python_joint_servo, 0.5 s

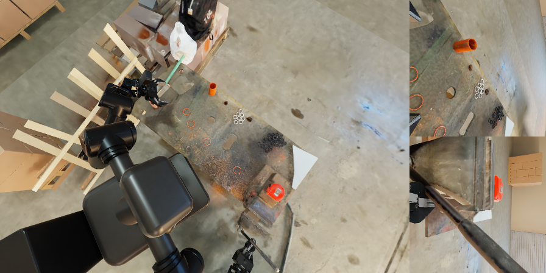R joints 61 -26 -28 -107 -33 -15 31, 233 -432 125, 89 29 -35, 31 -95 -1, 0. L joints 35 7 53 -142 -2 45 -73, 257 428 236, 76 -31 -58, -38 -92 -1, 107. Camera 205 -24 1034, 12 19 -98, 85 -52 0
right.servo_j([1.057, -0.462, -0.489, -1.863, -0.572, -0.263, 0.549])
right.gripper.move(0.000)
left.servo_j([0.617, 0.120, 0.929, -2.481, -0.032, 0.785, -1.276])
left.gripper.move(0.107)

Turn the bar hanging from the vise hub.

right.servo_j([1.055, -0.465, -0.489, -1.868, -0.574, -0.265, 0.552])
